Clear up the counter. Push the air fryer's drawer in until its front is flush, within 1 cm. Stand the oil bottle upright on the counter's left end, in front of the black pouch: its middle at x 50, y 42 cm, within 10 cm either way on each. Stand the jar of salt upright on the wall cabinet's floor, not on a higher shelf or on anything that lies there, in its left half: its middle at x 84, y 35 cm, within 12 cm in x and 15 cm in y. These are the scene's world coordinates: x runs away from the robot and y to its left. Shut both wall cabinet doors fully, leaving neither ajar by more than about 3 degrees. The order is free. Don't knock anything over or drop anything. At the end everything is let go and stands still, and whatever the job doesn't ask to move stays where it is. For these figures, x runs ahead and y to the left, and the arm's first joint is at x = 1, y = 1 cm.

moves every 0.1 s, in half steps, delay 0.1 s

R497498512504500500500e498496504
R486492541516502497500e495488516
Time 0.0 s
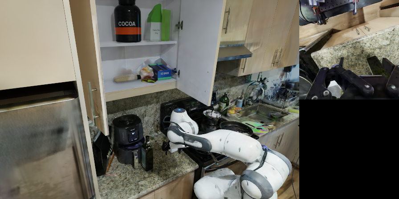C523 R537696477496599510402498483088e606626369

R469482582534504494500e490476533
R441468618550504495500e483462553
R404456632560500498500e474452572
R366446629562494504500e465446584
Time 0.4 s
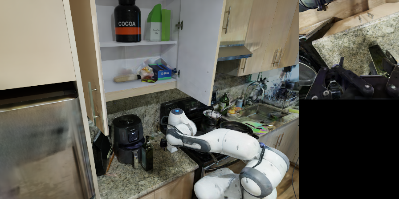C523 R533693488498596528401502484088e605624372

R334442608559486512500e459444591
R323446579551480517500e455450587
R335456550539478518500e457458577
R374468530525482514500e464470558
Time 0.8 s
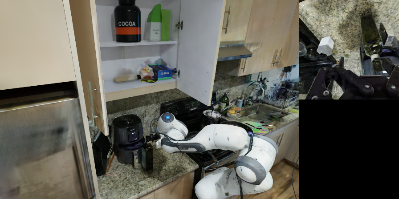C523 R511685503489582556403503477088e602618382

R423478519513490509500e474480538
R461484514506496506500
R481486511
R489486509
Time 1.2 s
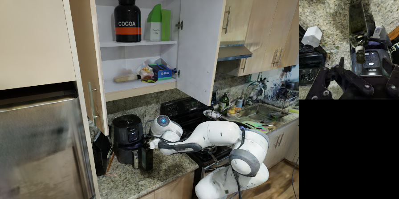C523 R500683504482578561404500471088e599615387

R491488509
R491488509
R492490506
R494494506
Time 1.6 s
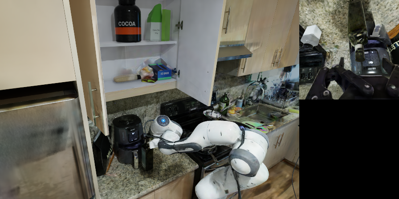C523 R499682505481577561404500471088e598615388

R496498504
hold
hold
hold
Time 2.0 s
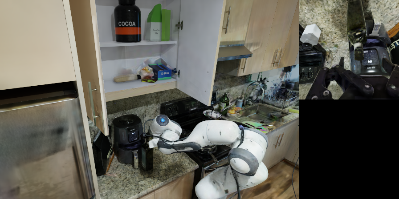C523 R498682505481577562404500471088e598614388

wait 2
R495522518
R488546535
R483568547
R479584555
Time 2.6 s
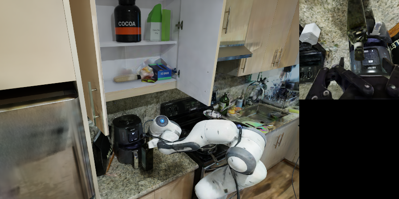C523 R497684508481576563404500471088e595614390

R480588559
R481568547
R484548537
R484532529498500500472
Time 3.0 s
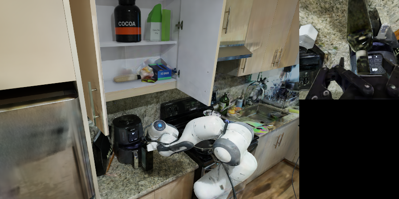C523 R495696515482576562404500471088e586611398

R486526527500500500472
R489520523500500500460
R491518519500500500460
R493510512500498500460
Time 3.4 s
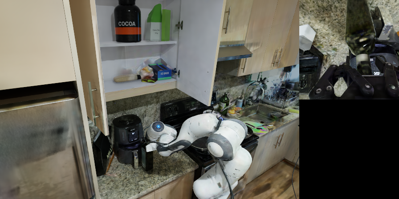C523 R494700519482577561404500472058e582610404

R494504506500498500460
R496500502500500500460
R500500500500500500467
R500488498500500500469
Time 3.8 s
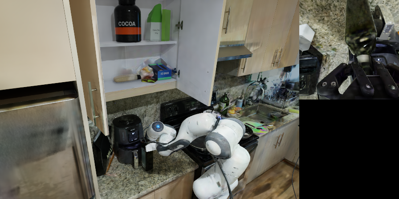C523 R493701520481577561404500471031e581610406

R500476498500500500469
R500454498500500500469
R500430498
R500430498
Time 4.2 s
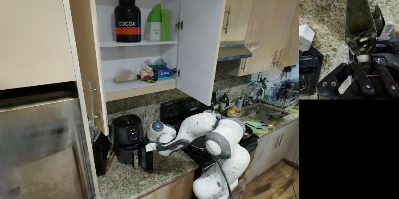C523 R493701520482577561404499472031e581610406

R498432500
R500434502506498500490
R502436504508498502490
R502438504508498502490
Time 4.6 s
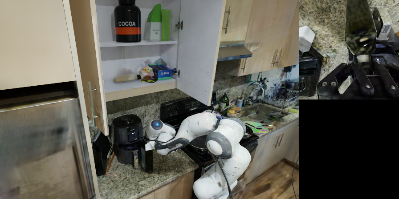C523 R493700520483579559404500472031e582610406

R502438504508498502490
R504442504508498502490
R504458500
R504478498
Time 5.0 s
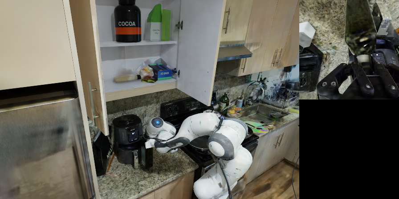C523 R493694520481577561404500471031e584610404

hold
R500512498
R500516500
R500514500
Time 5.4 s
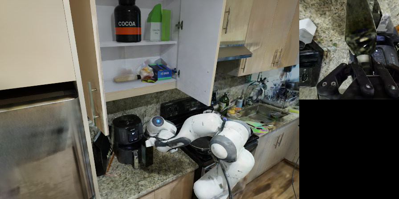C523 R493691520482576562404500471031e585610401

R498508472498494500490
R494500442498490500490
R493492418500486500490
R498484400502484502490
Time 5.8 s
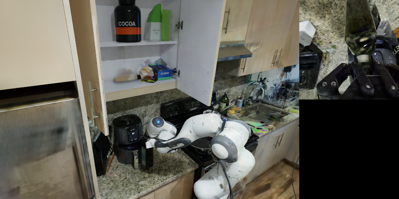C523 R492693517480577560405500469031e586611401

R505476391502484502490
R513476391502486500490
R513476393504484500490
R510476395504484500490
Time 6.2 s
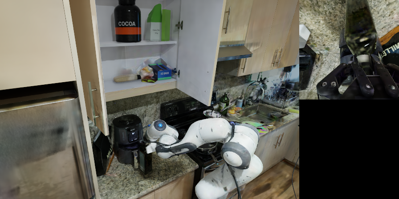C523 R490691502475578558408500460031e594612394

R508478399504482502490
R492480406502480502490
R478482411502476502490
R467482418502474500490
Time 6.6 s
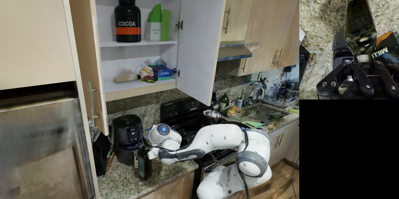C523 R488689486469577555413500451031e604616388

R448486433502472500490
R431488448502470500490
R419490461502470502490
R403492480502468502490
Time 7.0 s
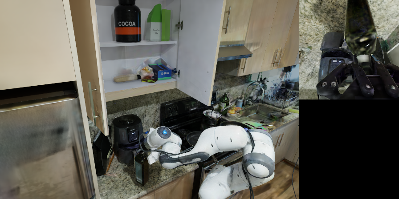C523 R482689475462577551420501439031e608617389

R387494495500468502490
R380496505498468502490
R372498510498470502490
R368498512498470502490
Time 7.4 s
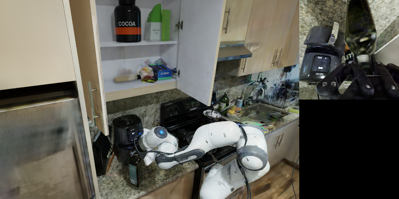C523 R470688471455577545431501428031e603613396

R368500512498470502490
R366500510498468504490
R366500508498468504490
R368500508500468504490
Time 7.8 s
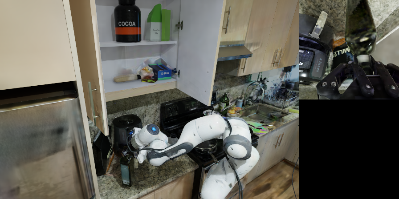C523 R455689472449577537442501418031e592610407

R368502508500470502490
R368504506500470504490
R372504506500472504490
R398520506500478504490
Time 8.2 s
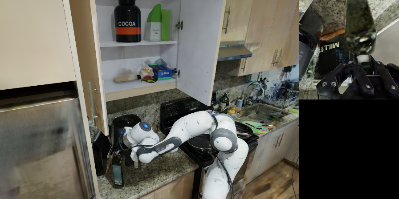C523 R441690472444578528455500411031e581610415

R426534507502486504490
R452542505502494504490
R468544504
R476538501
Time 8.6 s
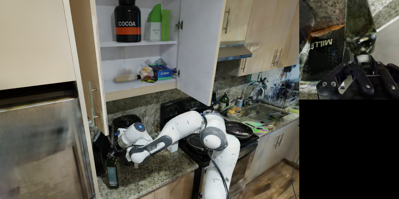C523 R432695473442578524462500408031e572611420

R480530501
R484522501
R488518499
R490514499502500504540
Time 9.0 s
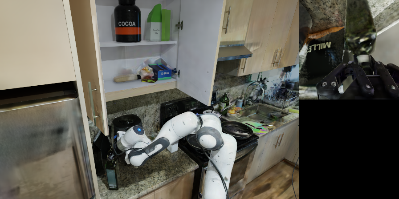C523 R431700473442578524462500407031e569611421

R492510498500500504540
R529480482500500506540
R574466465498502500540
R613454447498500496538
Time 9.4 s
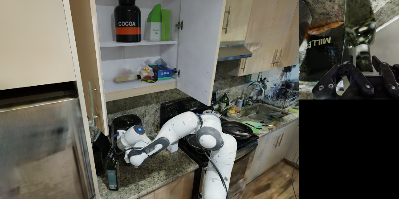C523 R430695474439575525462500407054e571611420

R644450435496500492528
R632470438495500490519
R611492447495500490509
R578526461495500490500
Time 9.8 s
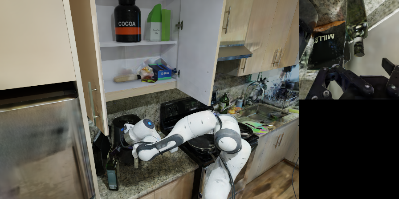C523 R443680468437573526462500407088e587609414

R549548475495500488500
R529560484493500488500
R517562489493500488500
R513560489493500490500
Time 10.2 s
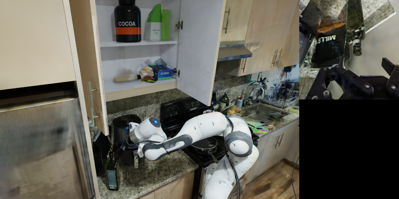C523 R449678466437573526462501407088e596610410

R511558489495500490500
R507550490496500492500
R504534494498500494500
R498516498
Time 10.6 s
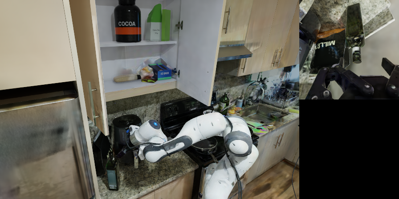C523 R451684464440576524463500407088e595610410

R496502500
R496496502
R496494502
R496494502
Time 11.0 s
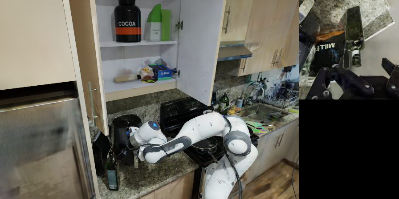C523 R451686464441577524463500407088e595610411

R496494502
R496494502
R496494502
R496496500
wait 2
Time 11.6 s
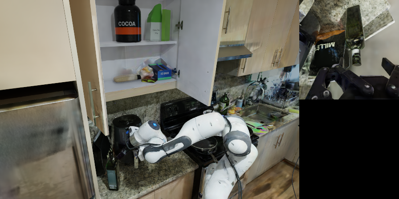C523 R451685464441577524463500407088e595610411

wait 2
R509518521496512498500
R521536543494524494500
R532554564494534492500
R539564574493538488500
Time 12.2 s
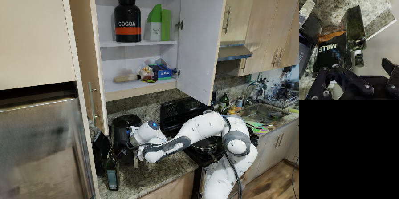C523 R452687467442577526457498410088e593610410

R543568574491540489500
R544568571491542489500
R546568571491542487500
R546566571491542487500
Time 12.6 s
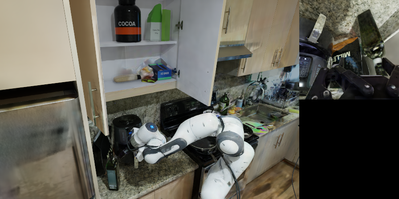C523 R457696478452581533439496421088e587609410

R544564571491542487500
R541560574491542487500
R539560574489542489500
R537560574489542489500
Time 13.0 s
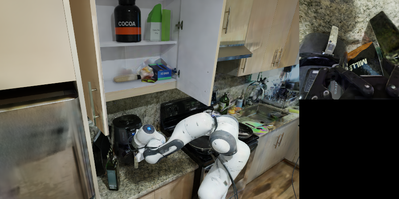C523 R463706488464585538424496435088e582609412

R537558574491540489500
R532554568491536489500
R525544555493530488500
R521536545495524490500
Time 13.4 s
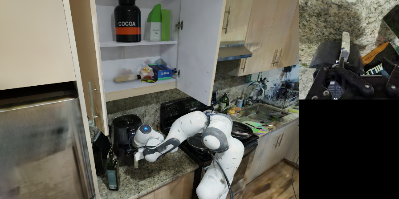C523 R469714498475589539412496452088e576610417

R518528537496520492500
R516524533498518492500
R516520529498516492500
R516516525500512492500
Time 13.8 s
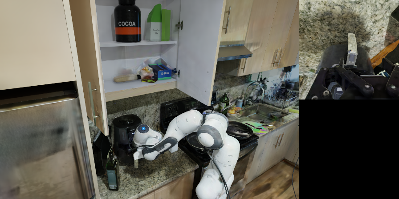C523 R471718503481590539408497461088e573611421

R513514521500510494500
R515514519500510494500
R515514519500510494500
R515514519500510492500
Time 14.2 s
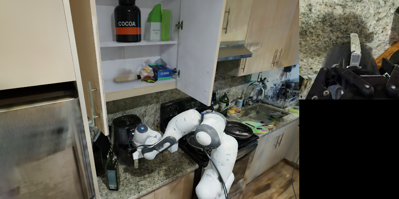C523 R472721505484591538406497466088e571611424

R513510515500506494500
R511506511500504494500
R508502507
R508500505
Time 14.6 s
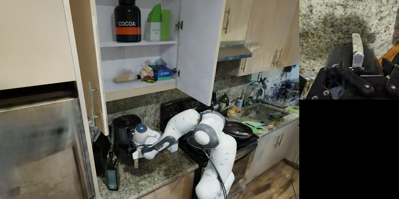C523 R472722507485591538405498469088e570611425

R508500505
R510500503
R508500504
R506500502
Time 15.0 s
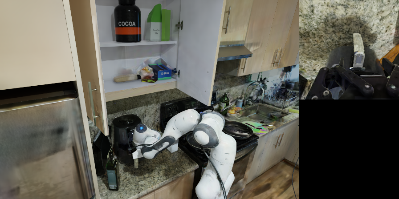C523 R473722507487592538405499469088e570611425

hold
hold
hold
hold
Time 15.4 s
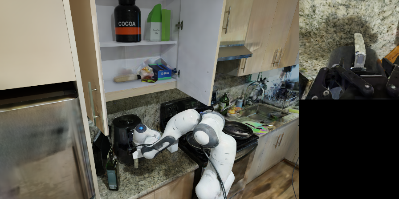C523 R474722507488592538405500469088e570612426

R495528510500500500494
R491556521500500500494
R486580529
R482578527
R480566525
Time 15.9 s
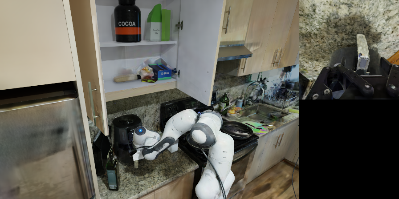C523 R474728509490591539405502470081e568613429

R479548521498498506488
R481532517500498506488
R485520513500498506460
R489512509500498504460
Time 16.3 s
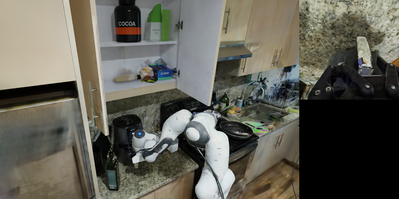C523 R473736512490592539405502470069e564615435

R490506505500498504460
R492504502500498504460
R494498502500498504460
R494494502500498504463
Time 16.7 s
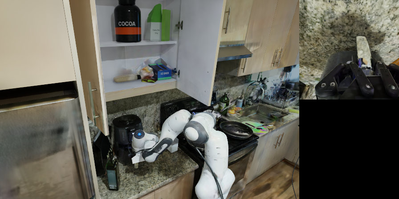C523 R472737513490592539405502470035e563616437

R498484506492496500468
R502474508482492499468
R511474521484484497468
R520478531490476497490
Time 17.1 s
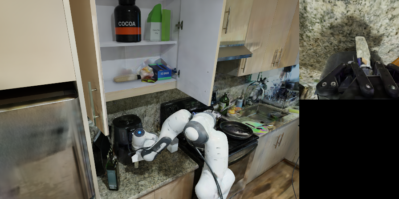C523 R472735513489593535405501469032e563616437

R526486538496472498490
R531492540498470500490
R520494537498472502490
R510496533500474502490
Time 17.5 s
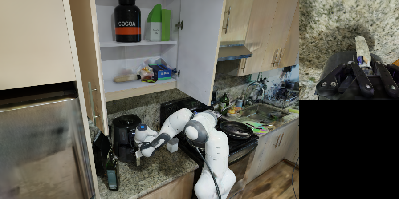C523 R475734519487594530409501459032e565616438

R496498526500476502490
R484500525500476504490
R473500524498478504490
R467500524498480504490
